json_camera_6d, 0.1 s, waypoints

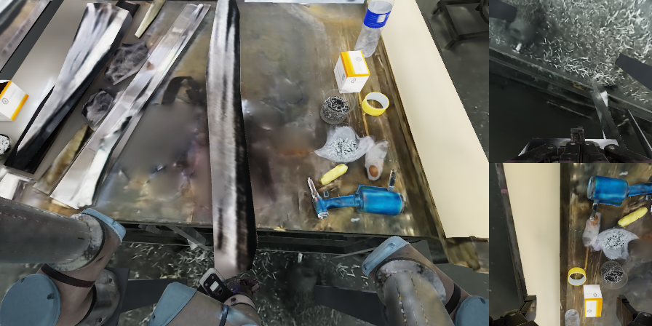R 516 -111 403, 6 -6 100, -100 -2 6, 88. L -30 335 659, -10 12 99, -94 30 -13, 0. Camera 760, -2 -44 -90
{"right": {"position": [0.516, -0.111, 0.403], "rotation": [-0.013, 0.998, 0.057, -0.998, -0.016, 0.056], "gripper": 0.088}, "left": {"position": [-0.030, 0.335, 0.659], "rotation": [0.313, 0.946, -0.086, -0.945, 0.301, -0.131], "gripper": 0.000}}

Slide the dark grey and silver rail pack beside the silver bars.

{"right": {"position": [0.516, -0.111, 0.403], "rotation": [-0.013, 0.998, 0.057, -0.998, -0.016, 0.056], "gripper": 0.088}, "left": {"position": [-0.035, 0.323, 0.664], "rotation": [0.317, 0.945, -0.083, -0.943, 0.306, -0.130], "gripper": 0.000}}
